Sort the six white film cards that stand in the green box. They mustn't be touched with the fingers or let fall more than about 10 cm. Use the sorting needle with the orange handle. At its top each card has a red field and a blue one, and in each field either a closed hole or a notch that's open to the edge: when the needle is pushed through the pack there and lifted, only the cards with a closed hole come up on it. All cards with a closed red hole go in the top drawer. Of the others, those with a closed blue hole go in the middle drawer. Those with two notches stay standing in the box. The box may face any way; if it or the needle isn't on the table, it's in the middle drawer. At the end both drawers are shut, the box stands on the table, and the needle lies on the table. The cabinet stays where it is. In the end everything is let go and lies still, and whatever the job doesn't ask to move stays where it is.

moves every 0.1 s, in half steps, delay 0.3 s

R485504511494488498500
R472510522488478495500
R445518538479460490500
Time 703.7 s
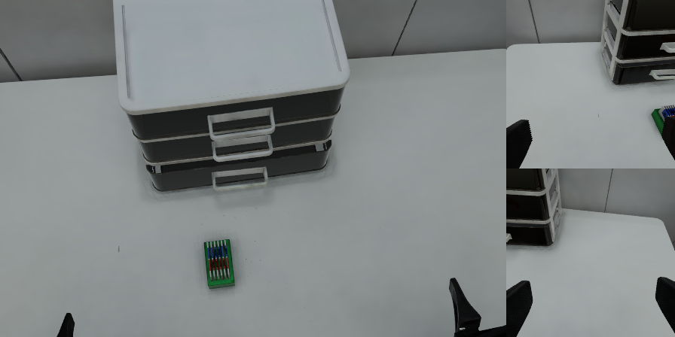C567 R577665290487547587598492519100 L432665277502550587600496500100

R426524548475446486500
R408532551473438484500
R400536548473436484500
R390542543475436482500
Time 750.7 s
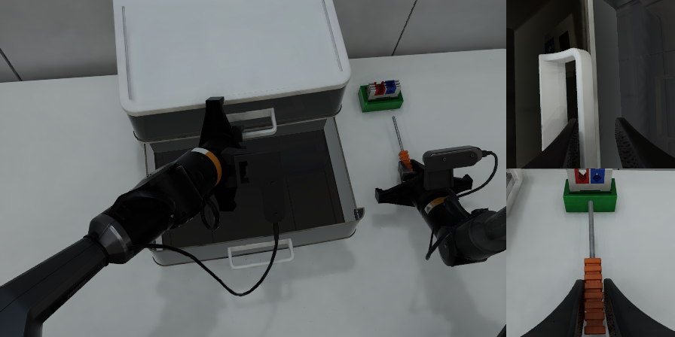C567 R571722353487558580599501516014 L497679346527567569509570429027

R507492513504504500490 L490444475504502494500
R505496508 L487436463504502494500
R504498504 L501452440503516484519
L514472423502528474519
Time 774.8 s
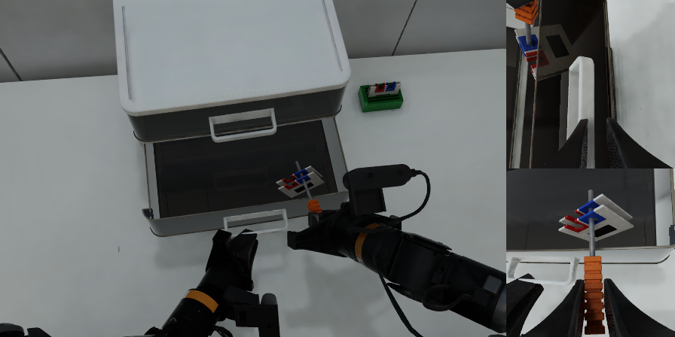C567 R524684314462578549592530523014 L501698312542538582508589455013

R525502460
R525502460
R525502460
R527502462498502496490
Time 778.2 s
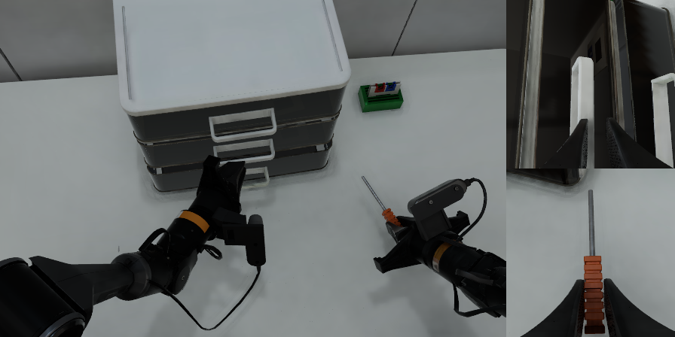C567 R561719323467576556586500552014 L497698344541530586506593464013

R505542518510502503490 L500494504
R507532515508504501490 L500494504
R507518513506504500490 L500494504502500500534
R507506513504504500490 L500494504502500500534
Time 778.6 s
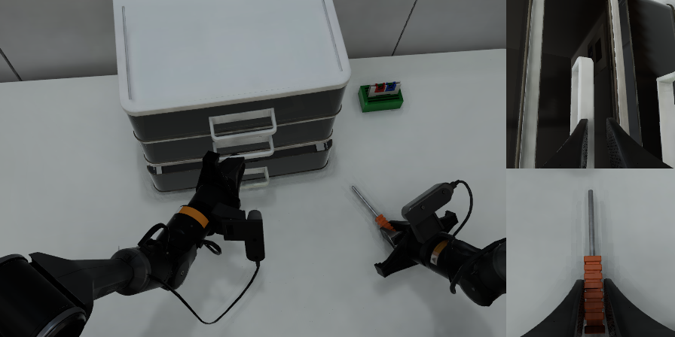C567 R561731324461575553581501558014 L496698345541530586506593464013

R507502509 L500488504504500498521
R507504507 L502478506508500495500
R508504505 L504478506508500495500
R507504507 L504478504506498494500
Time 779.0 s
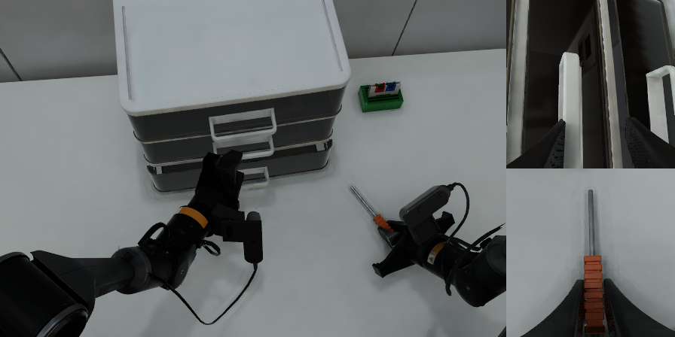C567 R561732325461574555581500558014 L495700345540534585503592462046

R506504504 L502484504504498496500
R506502504500504500527 L502488502
R504504502500502500527 L502490502
R504502502500502500520 L502492502
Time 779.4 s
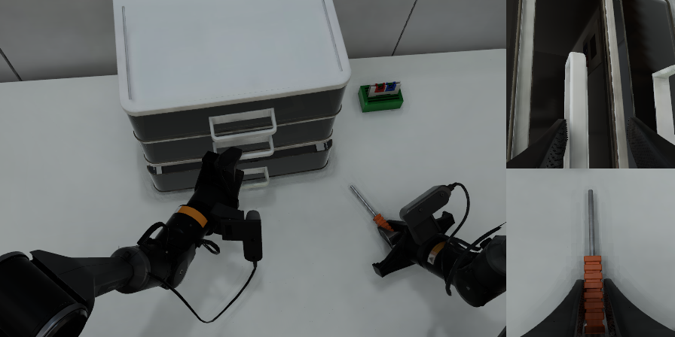C567 R561732326461573556582500558014 L496699345541531586504593464046

L502494500
hold
hold
hold
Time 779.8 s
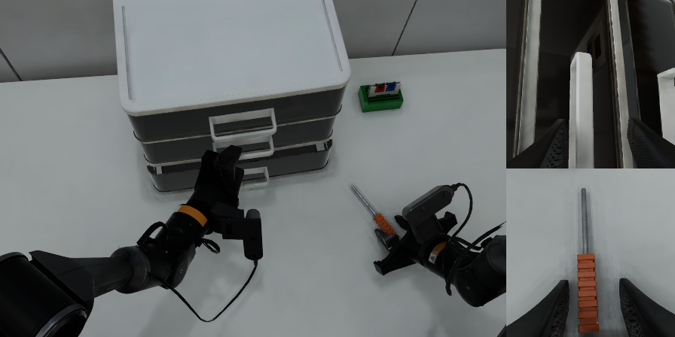C567 R562733326462573557583500555039 L496698345541530586505594465046

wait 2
L498502496
L496502494
R500484494 L491500483
R505468490 L486502471
R509440485 L481504460
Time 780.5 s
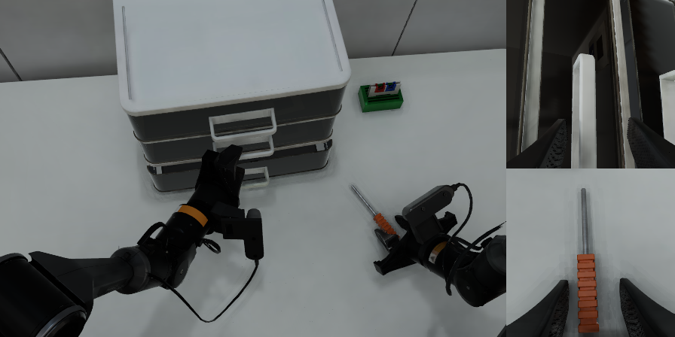C567 R562733326462573557583500555039 L496697345541530586505594465046

R514420481 L479502456
R514424475 L474496446
R512440473 L469492437
R510458477 L469492439
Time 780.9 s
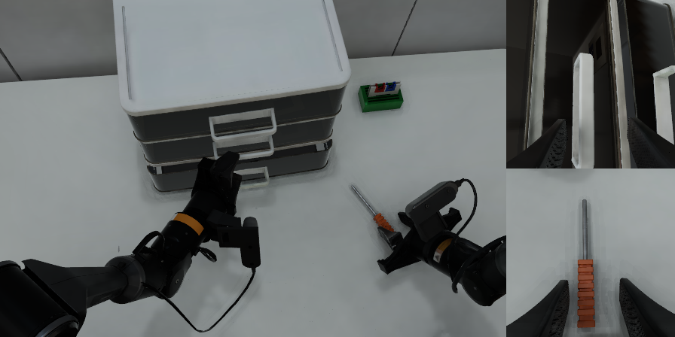C567 R563724326462573557582498557039 L494696340541529586505594466046

R507468485 L472494448
R505480492 L482498468
R504488498 L489502485
R504490502 L493506493
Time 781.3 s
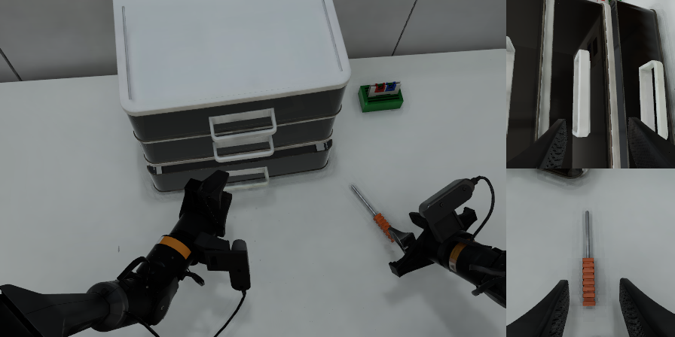C567 R565717322462574555582500557039 L490694331541529586506594466046

R504490504 L494508496
R502490504 L494508496
R502490504 L496508496
R502494504 L496506496
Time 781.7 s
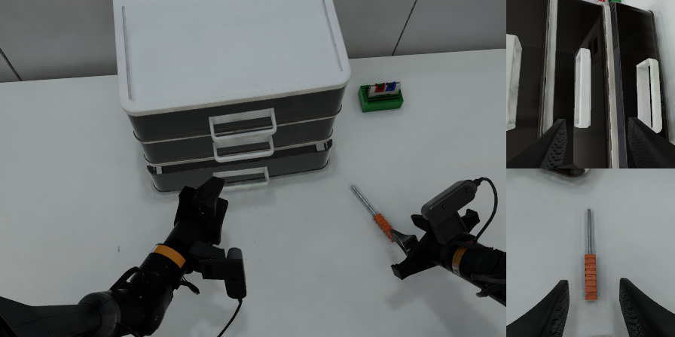C567 R565716321462574555582500557039 L489693330541529587506594466046

R502496502 L498504498
hold
hold
hold
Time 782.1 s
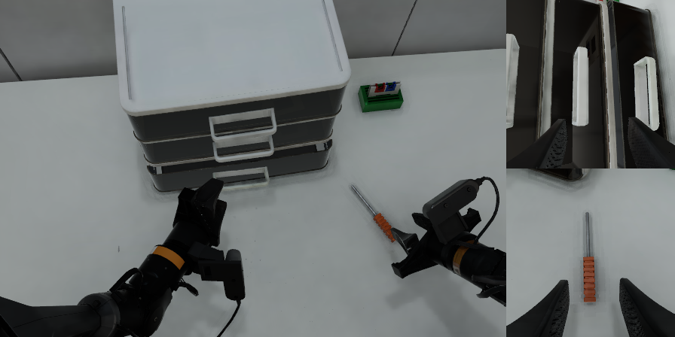C567 R565715322462574556583500556039 L489694329541530586505594465046

hold
hold
hold
hold
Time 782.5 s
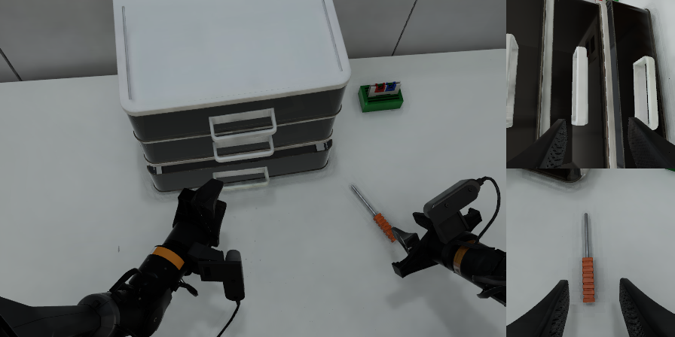C567 R565715322462573556583500556039 L489694329541530586505594466046

hold
hold
hold
hold
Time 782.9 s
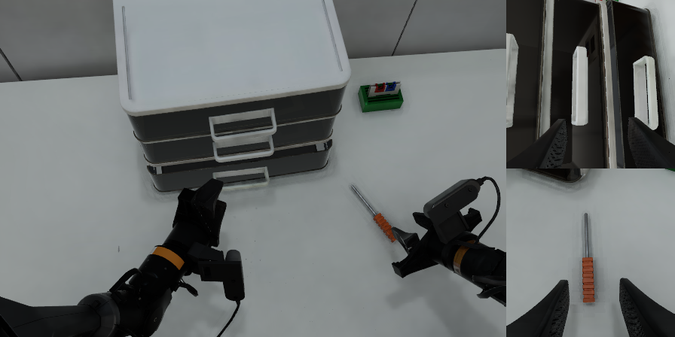C567 R565715322462573557583500556039 L489694329541530586505594466046

hold
hold
hold
hold
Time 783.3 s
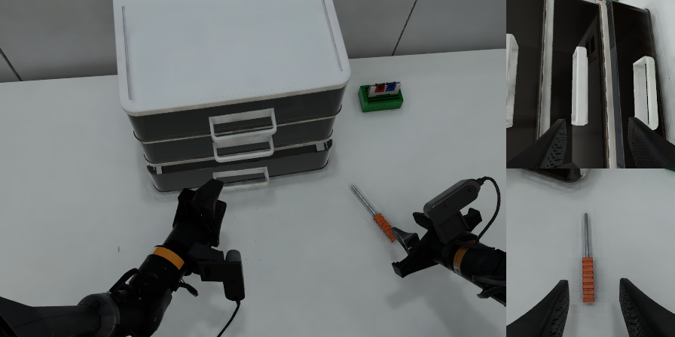C567 R565715322462573557583500556039 L489694329541530586505594466046

done
